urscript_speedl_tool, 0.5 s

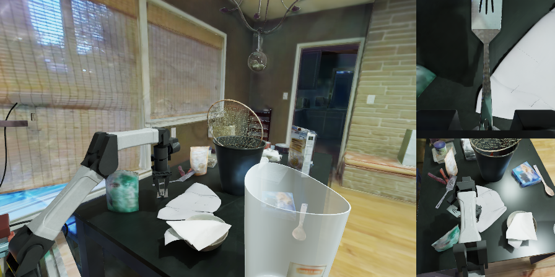R -187 415 786, -2 100 7, 97 0 22, 16. Camera 518, 1 22 98, 100 -2 0

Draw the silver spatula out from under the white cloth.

speedl(in_tool([-0.018, 0.005, 0.004, 0.00, -0.03, -0.11]), a=5)
rq_move(255)
